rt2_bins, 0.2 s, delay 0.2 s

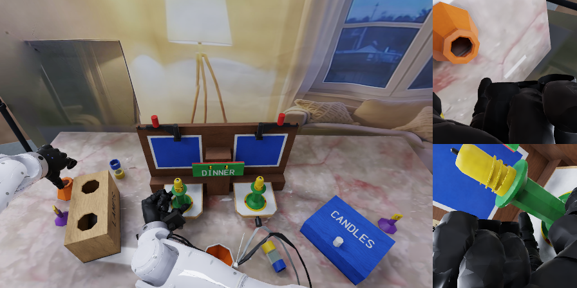R 482 120 99, 66 -63 -40, -70 -71 -4, 43, tips -23 -123 182, -19 -179 186, -18 -134 104, -4 -136 98, 14 -135 95. L 552 528 100, 0 0 -100, 99 13 0, 59, tips -11 114 200, -5 191 190, 1 131 108, 14 131 99, 30 132 94. Camera 84 -9 723, 71 2 -70, 3 -100 0

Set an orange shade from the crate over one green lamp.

0 120 135 143 128 128 128 133 128 128 128 128 128 128 128 128 128 128 128 128 128 128 128 128 128 128 128 128 128 91 128 128 128 128 128 128 128 128 128 128 128 128 128 128 128
